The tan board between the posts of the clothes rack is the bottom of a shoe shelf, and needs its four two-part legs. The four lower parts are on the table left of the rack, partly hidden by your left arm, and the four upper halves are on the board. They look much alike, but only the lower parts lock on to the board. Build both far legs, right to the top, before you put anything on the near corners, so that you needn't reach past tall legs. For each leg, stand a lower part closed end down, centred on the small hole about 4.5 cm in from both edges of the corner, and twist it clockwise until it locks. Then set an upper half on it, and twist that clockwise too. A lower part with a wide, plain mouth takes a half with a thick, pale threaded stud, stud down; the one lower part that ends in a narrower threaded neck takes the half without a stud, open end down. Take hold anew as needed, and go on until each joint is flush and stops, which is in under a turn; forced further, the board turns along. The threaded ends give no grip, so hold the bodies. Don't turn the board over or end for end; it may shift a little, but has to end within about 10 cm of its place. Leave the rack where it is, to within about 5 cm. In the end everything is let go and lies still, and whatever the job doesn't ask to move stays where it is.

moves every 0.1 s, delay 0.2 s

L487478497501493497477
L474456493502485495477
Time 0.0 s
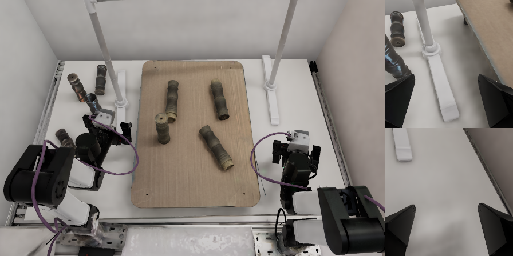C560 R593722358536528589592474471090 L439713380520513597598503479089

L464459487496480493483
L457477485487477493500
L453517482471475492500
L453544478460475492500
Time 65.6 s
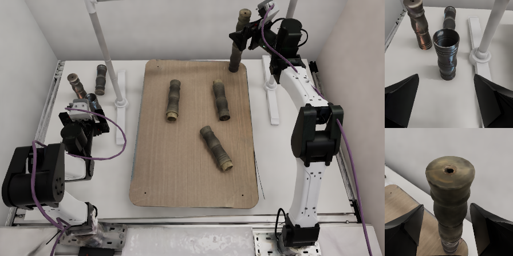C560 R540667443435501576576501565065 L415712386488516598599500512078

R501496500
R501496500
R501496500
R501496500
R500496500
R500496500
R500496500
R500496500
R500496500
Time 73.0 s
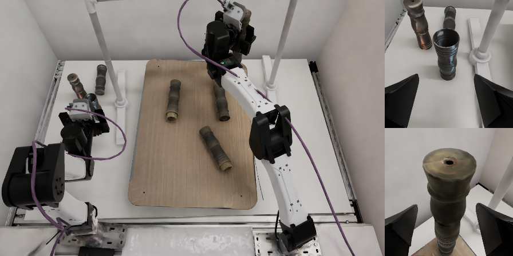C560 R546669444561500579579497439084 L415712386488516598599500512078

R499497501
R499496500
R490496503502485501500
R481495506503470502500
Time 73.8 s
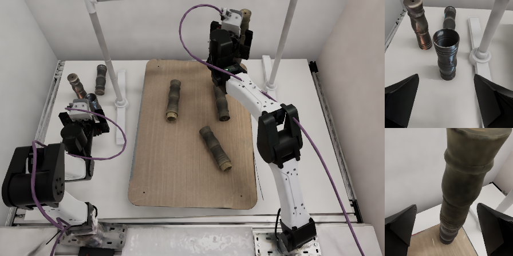C560 R541675442539507592592492462086 L415712386488516598599500512078

R489488503506458504500
R492490502505460503500
R496484502506475502500
R499477503506488502500
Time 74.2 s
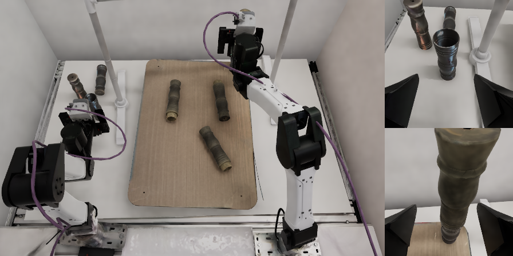C560 R541675442501508600600497499086 L415712386488516598599500512078

R497476502506495502478
R496477502506498501478
R497479502506499501484
R498480503506500501500
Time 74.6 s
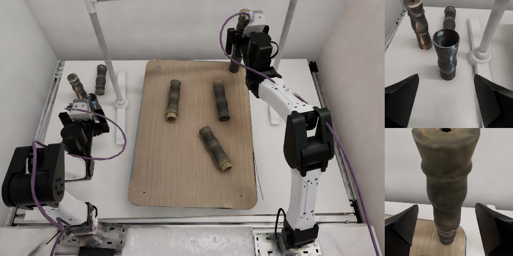C560 R543674442488508599599499512073 L415712386488516598599500512078

R499480503506500501500
R499480503506500501500
R499480503506500501500
R499482503505500501500
R499486502504500501500
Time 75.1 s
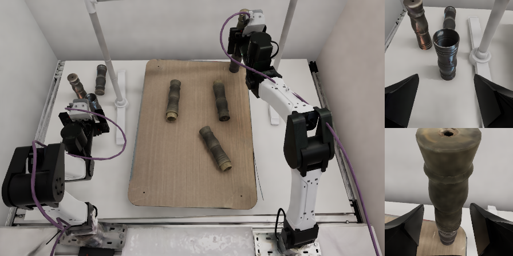C560 R543673443487507599599499513065 L415712386488516598599500512078

R499492501
R499498500
hold
hold
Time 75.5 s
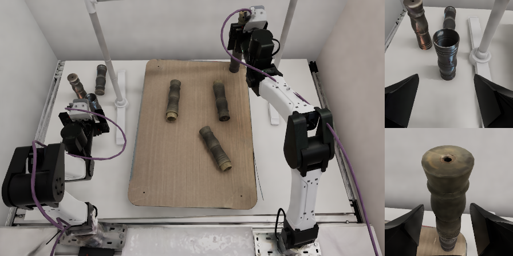C560 R543669443487503599599500513065 L415712386488516598599500512078

R499502500
R499503500
R499502500
R500502500
R500502500
R500502500
R500502500
R500502500500500500494
R500502500500500500494
R500502500500500500488
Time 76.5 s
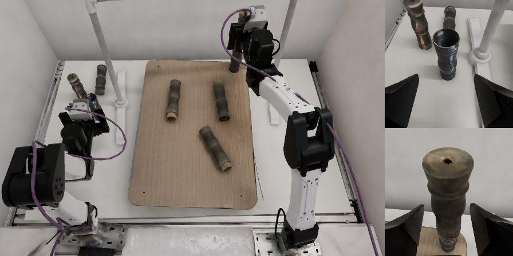C560 R543669443487503599599500513064 L415712386488516598599500512078

R500502500500500500488
R500502500500500500488
R500502500500500500488
R500502500500500500488
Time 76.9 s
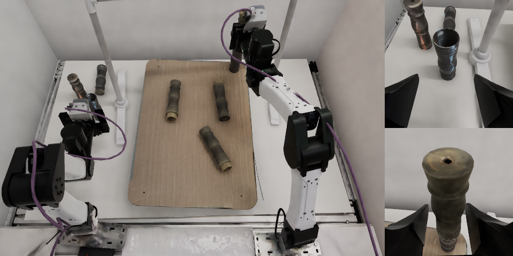C560 R543669443487503599599500513051 L415712386488516598599500512078

R500502499499500499488
R500503499499500499488
R500503499499500500488
R499503499499500500494
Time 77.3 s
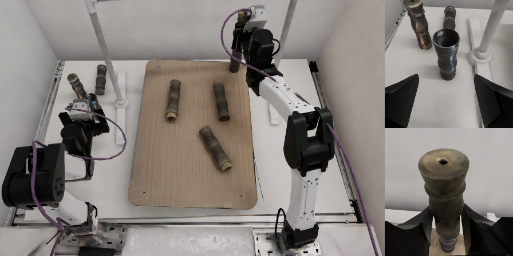C560 R543668443487502599599500513037 L415712386488516598599500512078

R499503499499500500494
R508503500499512499494
R517503501499524499504
R517503501499531499500
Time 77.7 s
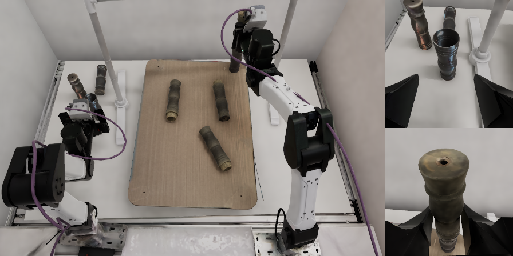C560 R543668443487502599599500513037 L415712386488516598599500512078

R516503501499534500500
R510502504499531500500
R504502506500527501500
R505502505500520501500
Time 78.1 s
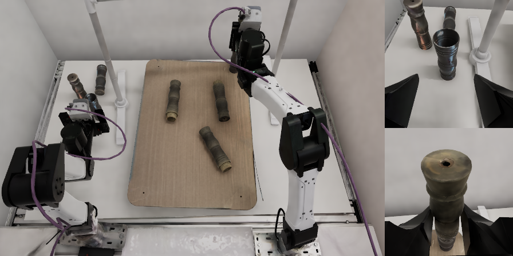C560 R544668443508503600600498492036 L415712386488516598599500512078

R505502503501514501500
R507503502501509501500
R507502503501508501500
R507502503501507501500
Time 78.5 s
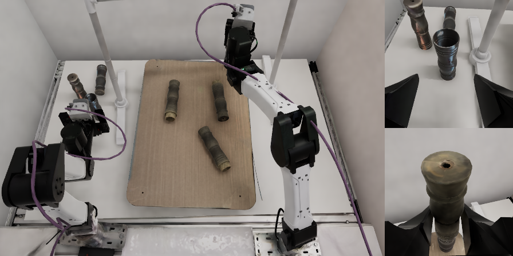C560 R543668443521503598598497479037 L415712386488516598599500512078

R507502503501507501500
R507502503501506501500
R507502503501505501500
R506502502500503501500
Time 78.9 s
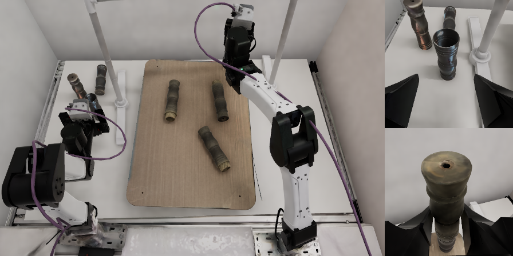C560 R543668443524503597597497476037 L415712386488516598599500512078

R505502502
R504502501
R501502501
R500502500
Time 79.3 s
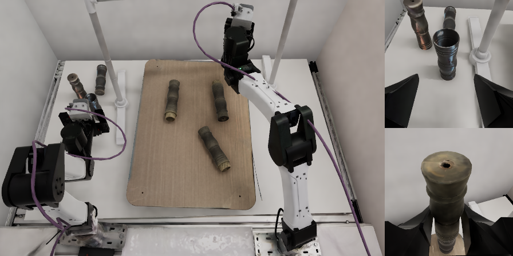C560 R543668444527502596596498473037 L415712386488516598599500512078

R500502500
R500502500
R500502500
R500502500
R499502500
R499502500
R500502500
R500502500
R499502500 L499503513
L497506526
L495507536
L495503538
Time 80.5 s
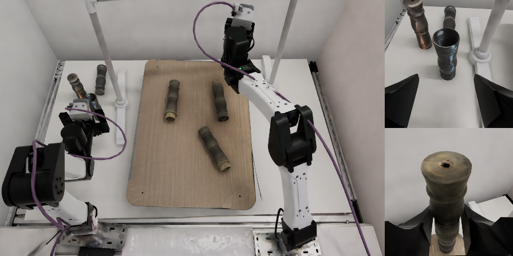C560 R544668444528502596596498472037 L415713387488517598599500512078

L495497533504500500500
L496495528504500500500
L496495523503500500500
L496496520
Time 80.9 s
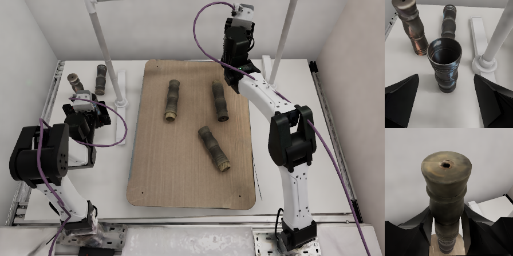C560 R544668444528502596596498472037 L414717397488519598599500512078

L497497515
L497499511
L498499507
L498498505
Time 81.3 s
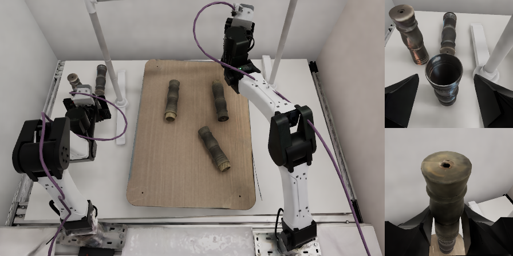C560 R544668444528502596596499472037 L414716402488517598599500512078

L498499504
L498499504
L498499504
L499499503
hold
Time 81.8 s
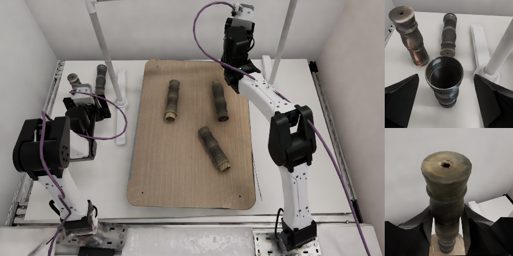C560 R544668444528502596596499472037 L413716403488516598599500512078

hold
hold
R500501500500500499540 L500501500500500500460
R500501500500500499540 L500501500500500500460
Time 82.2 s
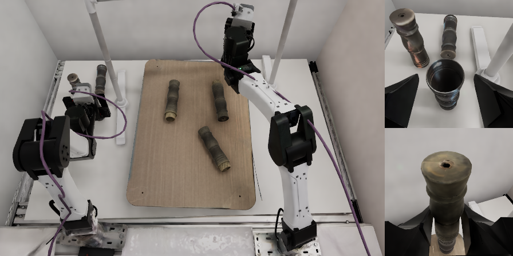C560 R544668444528502596596499472037 L413715403488516598599500512078

R500501500500500499536 L500500500500500500460
R500499500501500500507 L500499500501500500460
R500497500 L500499500501500500460
R500498500 L500499500501500500460
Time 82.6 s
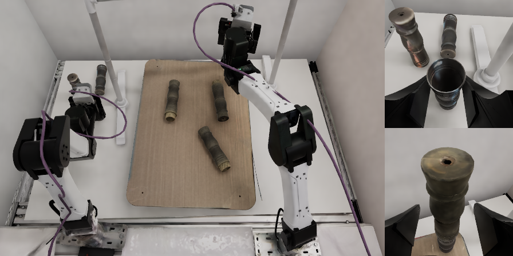C560 R544669444528503596596498472078 L413716403488516598599500512042

R500497501
R500497501
R500461471506500502500 L500466499509500501490
R499425442511500505500 L500432498518500502490
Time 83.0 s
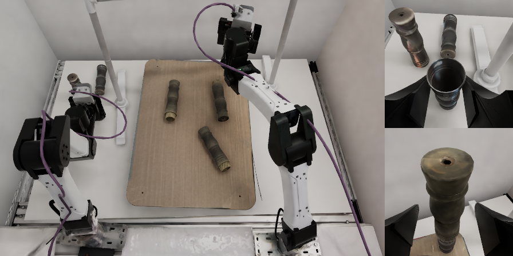C560 R544669444528502596596499472080 L413716403488516598599500512042

R502429423508497505500 L499411497523499503490
R504428417508493507500 L499399495526498503490
R512457420502490506500 L502410493522495502490
R519496429493488504500 L505425492516492500490
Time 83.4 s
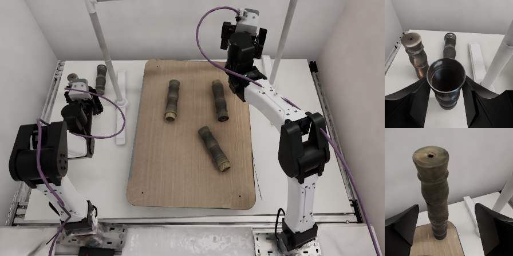C560 R546660430526501596597499474080 L413701404488503599599500512042

R521525436485486501500 L522452497502489497490
R524537438481485499500 L540471502491487495490
R527536436480485498500 L555482504484487493490
R526531433481484499500 L558491502479485493490
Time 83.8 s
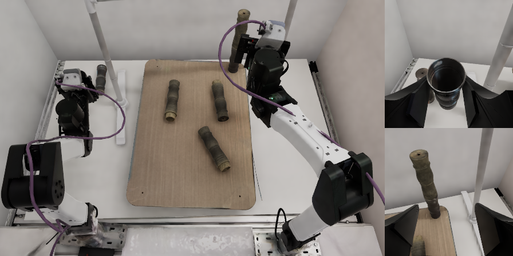C560 R551652409518501598598504482080 L414683403483489598599499517042

R524530432481483499500 L554493502476484493490
R523534432479483499500 L552490503476483494490
R522542434477483498500 L542497515476485495490
R522548436474483497500 L532514524474486497490
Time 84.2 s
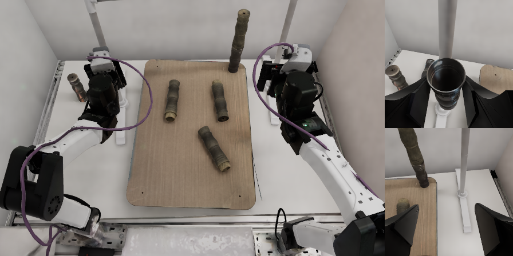C560 R565659387505517598600501495080 L439672408478504597597494523042

R520553445473485496500 L515531525473488500490
R517554453473487497500 L505536521475489502490
R510548466476490498500 L499532508480492503490
R507542474480493498500 L496523500485494504490
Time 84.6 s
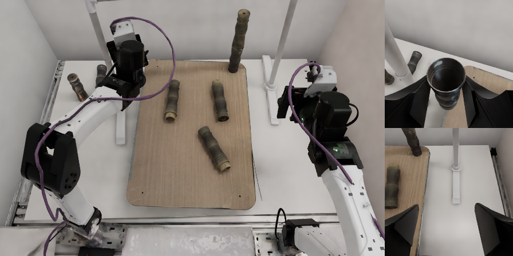C560 R576667370497533594600501503080 L452671419471523593595493532042

R501528483486495499500 L494513494491495503490
R498519489491496499500 L493504493495496503490
R497512493494496499500 L493497494498496502490
R498509495496497499500 L494494495500496502490
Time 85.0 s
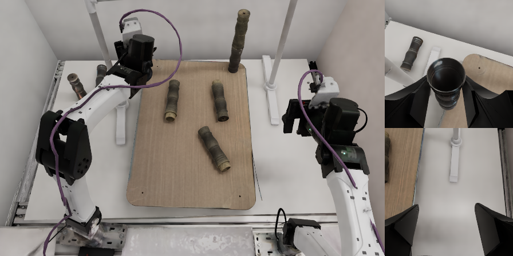C560 R579675363494547588600501506080 L454679422468535588594499535042

R499508495496498499500 L494494496500496502490
R499508496496498499500 L494493496501496502490
R499506496497499499500 L495493497501497502490
R499504498 L496494497
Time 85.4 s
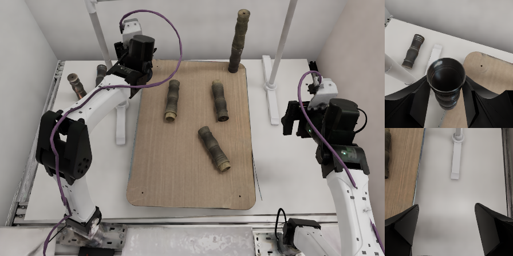C560 R579677362492549587600501508080 L453680421467537587593501536042

R500503499 L498495498
L500495498
L501495499
L501495499
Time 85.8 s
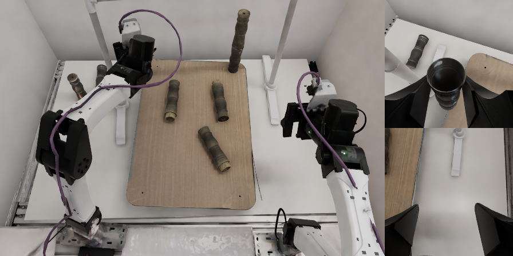C560 R579678361492551585600500509080 L452679421464536586592502538042

L501495499
L501496499
L501496499
L501496499
L501496500
L501496500
L500496500
L500497500
L500498500
hold
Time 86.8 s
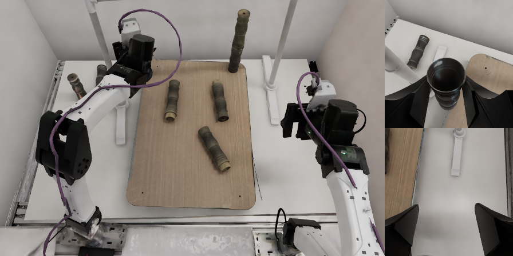C560 R579678361492552585600500509080 L451679421463536586592502539042

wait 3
L501502501
hold
L501501500
L501501500
hold
L506492519505493501490
L511482537510486503490
L517484552513482505490
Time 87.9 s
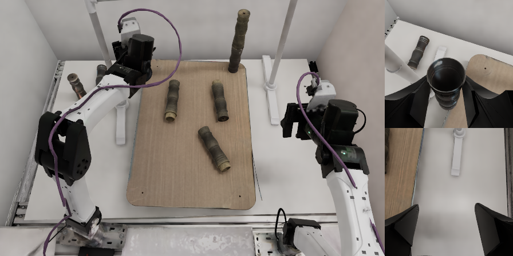C560 R579678361492552585600500509080 L451678421464535586592502538042

L522502554510480507490
L521522546505482508490
L518525542503483509490
L512527530500486508490
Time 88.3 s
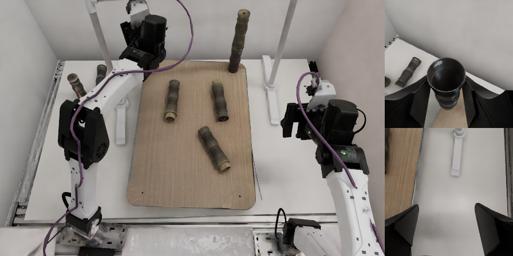C560 R579678361492552585600500509080 L456667435454522586588495548042

L508527521498489507490
L503532508494493507490
L501537502492495507490
L501536498491497507490
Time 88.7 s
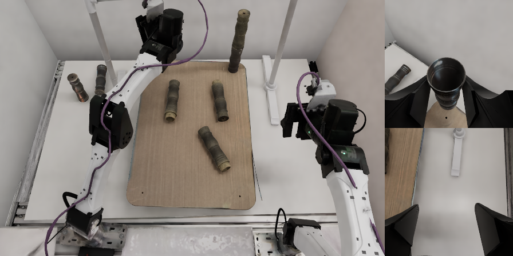C560 R579678361492551585600500509080 L463669449443513581581492558042

L501533498492497506490
L502533499492498505490
L503533499492498505490
L503533499492498505490
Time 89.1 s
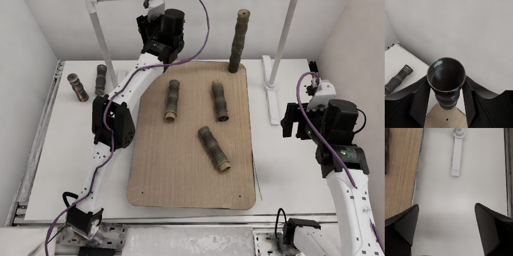C560 R579678361492551585600500509080 L462670449441512580580494559042

L503533499493498504490
L503529499493499504490
L502519499495499503490
L500508498
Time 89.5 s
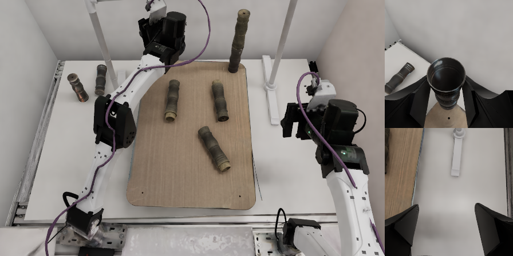C560 R579678361492551585600500509080 L463675449440514579580498560042

L498502499
L498498500
L499497500
L499497500
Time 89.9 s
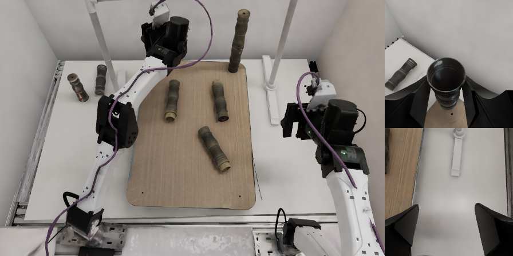C560 R579678361492551585600500509080 L463679449440516578579503561042

L499497500
L499497501
L500497501
L499497500
L499497500
L499497500
L505499491502500499490
L512501483
L512506483
L512496488505501497490
